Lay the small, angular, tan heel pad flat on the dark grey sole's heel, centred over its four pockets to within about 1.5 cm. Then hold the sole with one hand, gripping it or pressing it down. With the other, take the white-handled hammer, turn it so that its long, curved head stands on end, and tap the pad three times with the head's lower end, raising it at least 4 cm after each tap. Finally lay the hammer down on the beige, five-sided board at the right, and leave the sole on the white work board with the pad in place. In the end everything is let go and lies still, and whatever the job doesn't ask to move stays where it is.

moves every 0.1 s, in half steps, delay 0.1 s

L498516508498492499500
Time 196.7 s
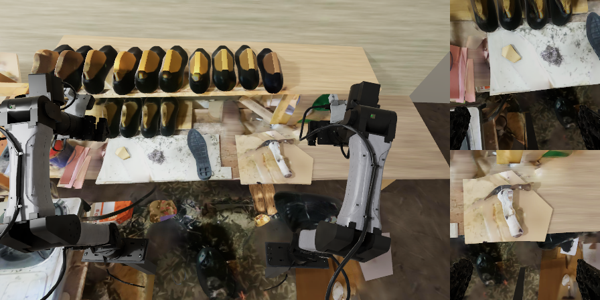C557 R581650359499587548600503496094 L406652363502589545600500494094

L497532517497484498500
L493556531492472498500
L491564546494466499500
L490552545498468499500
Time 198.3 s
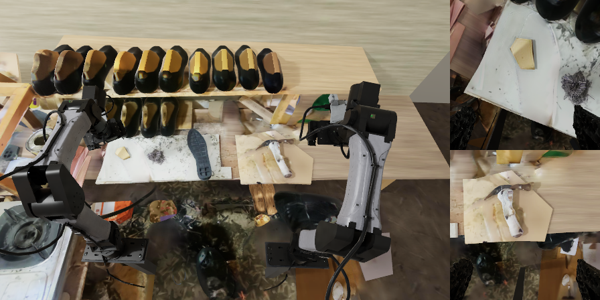C557 R581650359499587548600503496094 L403688380487596525587499549086

L491564539495466501500
L490566541495464501500
L491558539496468502500
L489558535499474502495
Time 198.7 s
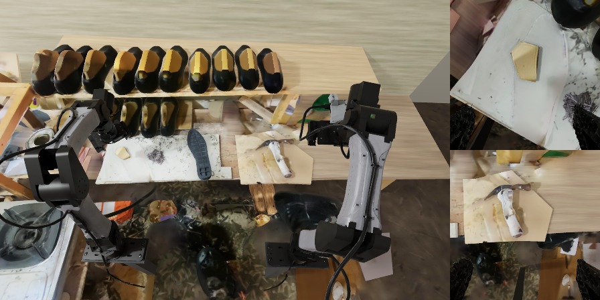C557 R581650359499587548600503496094 L401699384484597516578502562086

L487548534503482502495
L488544532505486503500
L486548524502488504500
L486544515500490504500
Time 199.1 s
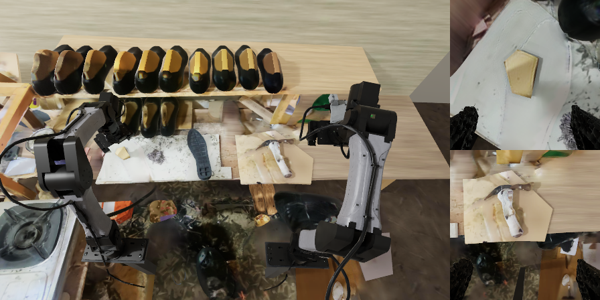C557 R581650359499587548600503496094 L401707389484597515573501568081

L488540509498494503500
L489534507500496504500
L488532505
L487530502
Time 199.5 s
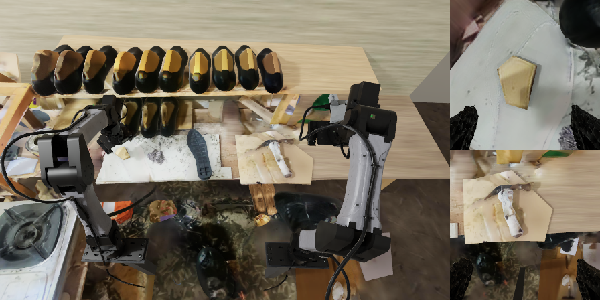C557 R581650359499587548600503496094 L401712391484597516572501570081

L486530501497496505500
L486530501497496505500
L484530500495496504500
L485526498495496504500
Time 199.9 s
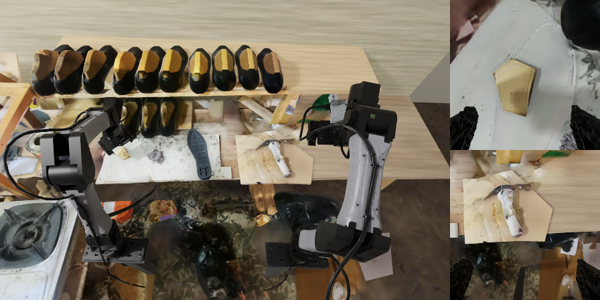C557 R581650359499587548600503496094 L400714392483597516572501570081

L486520496
L489514496
L490512494
L488512493
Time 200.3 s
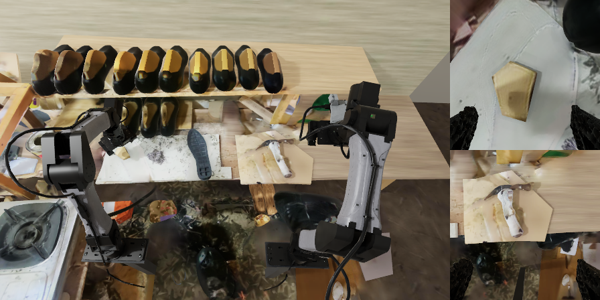C557 R581650359499587548600503496094 L400716392483597516571501570081

L490512494
L491510495
L491510495
L491510495
L492510493
L492510493
L494508494
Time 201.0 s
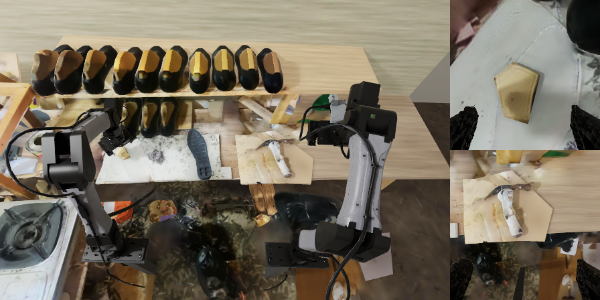C557 R581650359499587548600503496094 L399716392482597515571502570081

L495506497
L495506497
L495506497
L495506497
L495504497
L497506498
L497504498
L497504498
L497504498
L497504498
L497504498
L497504498
L497504498
L497504498
hold
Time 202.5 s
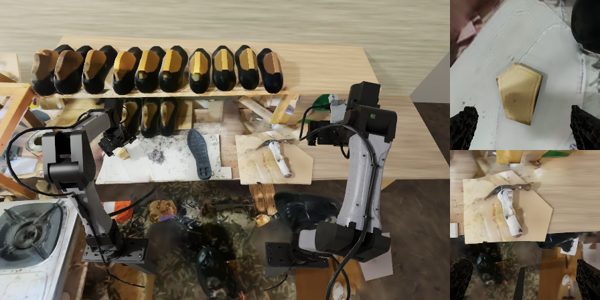C557 R581650359499587548600503496094 L399717391482597514571503571081

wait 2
L497514498
L498528496
L496542495
L498548496500498500500
L497546501503498499495
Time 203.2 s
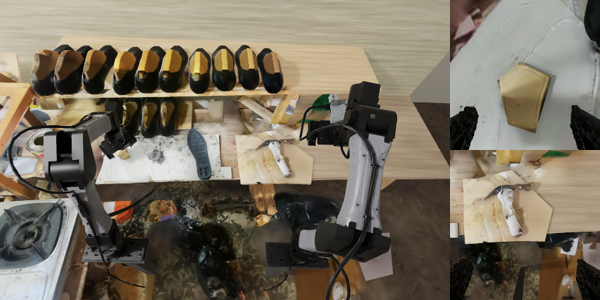C557 R581650359499587548600503496094 L398722390481597513570504571081

L497542505504498500495
L498534508504498500500
L499530506
L498530499
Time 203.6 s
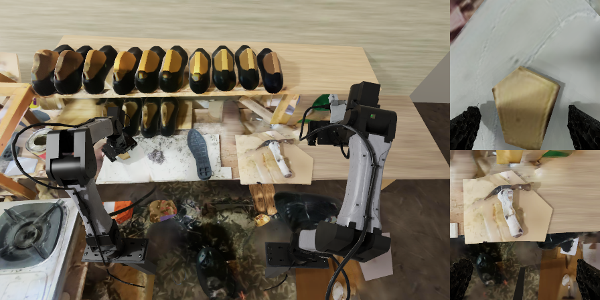C557 R581650359499587548600503496094 L398726391481597514570503572076

L499528495
L499528495498498499460
L499528495498498499460
L503528490497500498460
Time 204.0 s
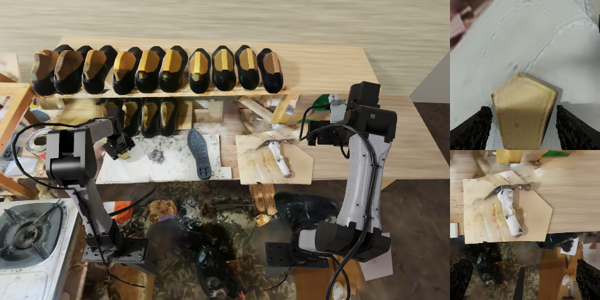C557 R581650359499587548600503496094 L397726391480597516569503572051

L506528490496500495460
L506526490496500495460
L506526490496500495460
L513502487496500495490
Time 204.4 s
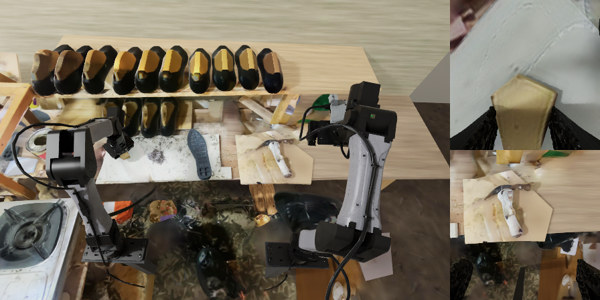C557 R581650359499587548600503496094 L397726392479597516569503572045

L518476485
L534440478496506495490
L550402474498514496490
L565402469498530496490
L577412476504544498490
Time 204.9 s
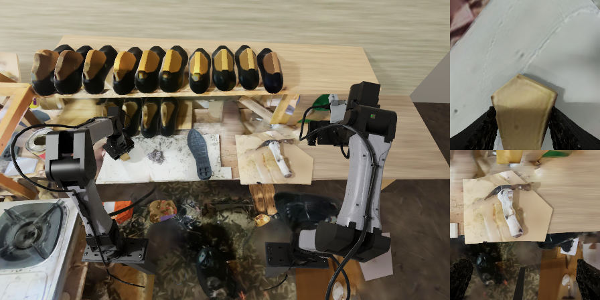C557 R581650359499587548600503496094 L399723389480597513570505571045

L580440475503554495490
L580468466499558495490
L582482460494562494490
L584480464497564494490
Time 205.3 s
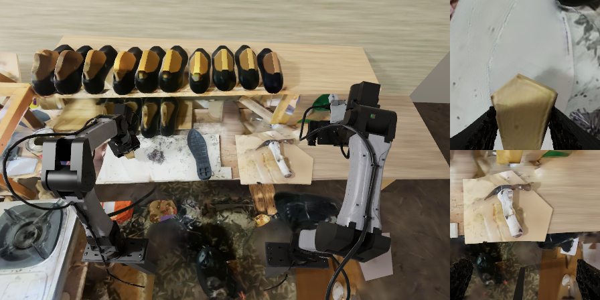C557 R581650359499587548600503496094 L409716386482597518583506555045

L585474469501564494490
L584470471504564493490
L585472474505564491490
L586472476506566490490
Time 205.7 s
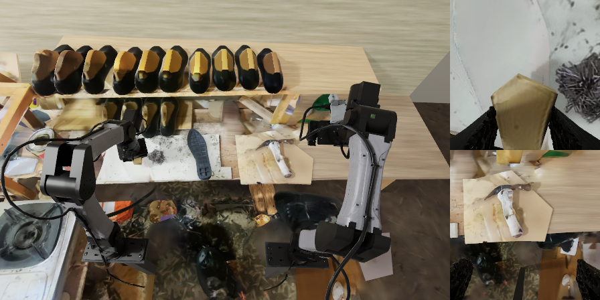C557 R581650359499587548600503496094 L417717380486597518594508533045

L587474479506566490490
L588472480506566490490
L590472481507566488490
L589472478507566488490
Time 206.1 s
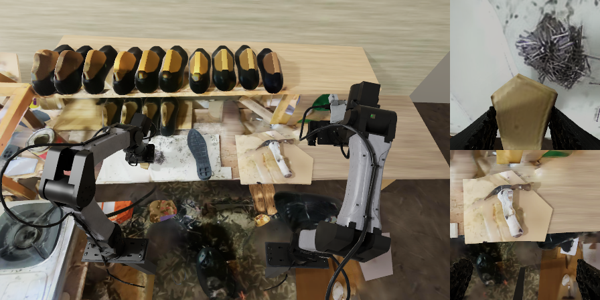C557 R581650359499587548600503496094 L428716376492598519600507502045

L589474476507564488490
L589474476507564488490
L589474476505566487490
L590472474505566487490
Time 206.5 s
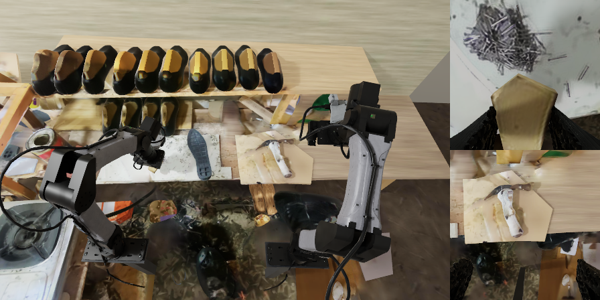C557 R581650359499587548600503496094 L438716372498598519596507475045

L590472474505566487490
L591472472505566487490
L594472470504566486490
L600474468504564486490
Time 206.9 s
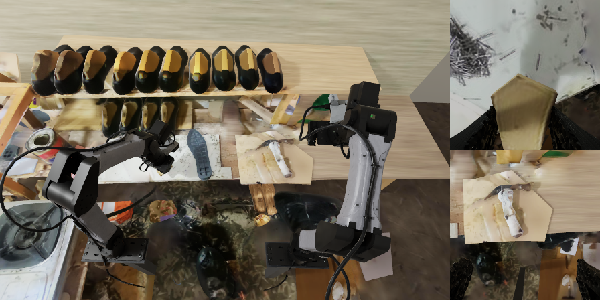C557 R581650359499587548600503496094 L448716368504598518585506448045

L605480467504550486490
L603486470504536486490
L595490477504524486490
L584492484502516485490
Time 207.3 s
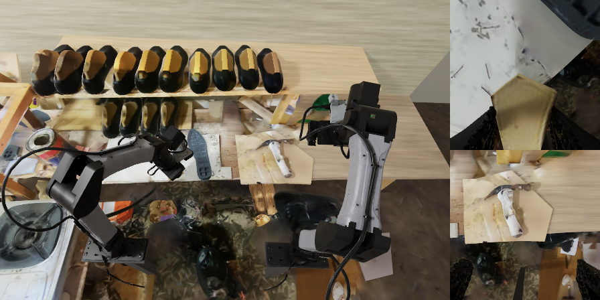C557 R581650359499587548600503496094 L460717362508598516572505431045

L570490492502510485490
L563486495504506486490
L561484499504504486490
L558482499504502486490
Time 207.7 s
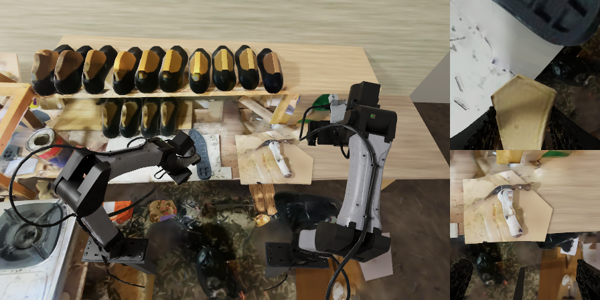C557 R581650359499587548600503496094 L466719359510598515569505427045

L552482503504502486490
L549482503503502488490
L549482503504502489490
L550482502504504489490
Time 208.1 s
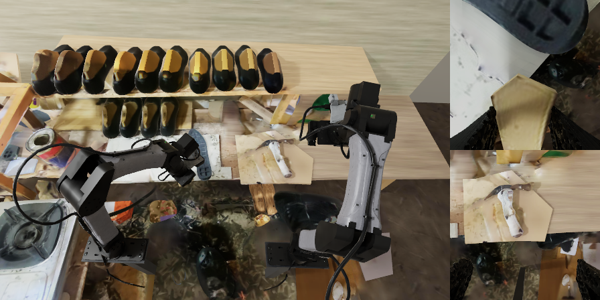C557 R581650359499587548600503496094 L469720358510598515569504428045

L546480501504504489490
L539478504504504489490
L534478509504502489490
L532478509504502489490
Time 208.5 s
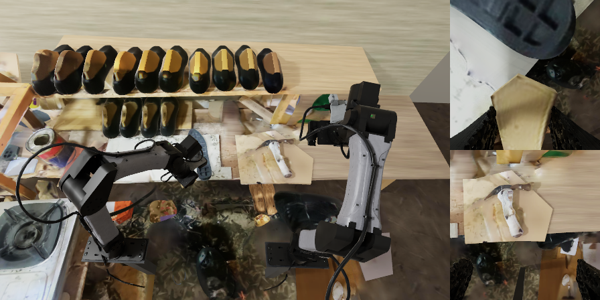C557 R581650359499587548600503496094 L471721357511598515569503428045

L533478508504504489490
L533478508504504489490
L531478507503504490490
L531478507503504490490
L531478507503504490490
L529478506503504490490
L529478506503504490490
L529478506503506490490
L529478506503506490490
L529478506503506490490
L529478506503506490490
L529478506503506490490
